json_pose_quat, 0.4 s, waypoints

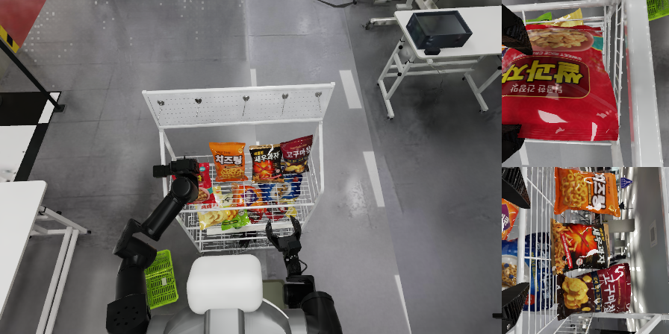R 447 -202 61, 99 15 -8, 14 -99 -6, 94. L 618 176 127, 30 -1 -95, 95 1 30, 76. Camera 38 -48 1269, 48 -2 -88, -4 -100 1
{"right": {"position": [0.447, -0.202, 0.061], "rotation": [0.069, -0.735, -0.033, -0.674], "gripper": 0.094}, "left": {"position": [0.618, 0.176, 0.127], "rotation": [0.110, 0.697, 0.701, 0.105], "gripper": 0.076}}

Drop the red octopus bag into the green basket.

{"left": {"position": [0.610, 0.170, 0.131], "rotation": [0.115, 0.696, 0.700, 0.111], "gripper": 0.022}}
